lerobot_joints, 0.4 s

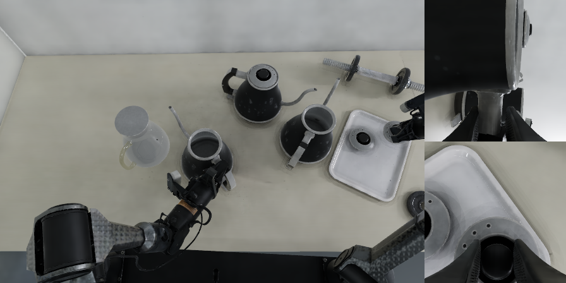R joints -40 124 -87 33 51 -87, 406 -526 67, 40 18 -90, 46 -89 3, 28. L joints -73 99 -23 -44 -61 -72, 240 6 153, 81 -53 -25, 17 -19 97, 23. Camera 4 -2 869, 40 4 -92, 3 -100 -3
{"right_j1.pos": -40.1, "right_j2.pos": 123.8, "right_j3.pos": -86.8, "right_j4.pos": 33.3, "right_j5.pos": 51.0, "right_j6.pos": -87.5, "right_grip.pos": 29, "left_j1.pos": -73.1, "left_j2.pos": 99.1, "left_j3.pos": -23.4, "left_j4.pos": -43.8, "left_j5.pos": -61.3, "left_j6.pos": -72.1, "left_grip.pos": 23}

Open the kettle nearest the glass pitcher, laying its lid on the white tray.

{"right_j1.pos": -40.4, "right_j2.pos": 126.3, "right_j3.pos": -84.9, "right_j4.pos": 35.3, "right_j5.pos": 48.8, "right_j6.pos": -89.6, "right_grip.pos": 0, "left_j1.pos": -73.1, "left_j2.pos": 99.1, "left_j3.pos": -23.4, "left_j4.pos": -43.8, "left_j5.pos": -61.3, "left_j6.pos": -72.1, "left_grip.pos": 0}
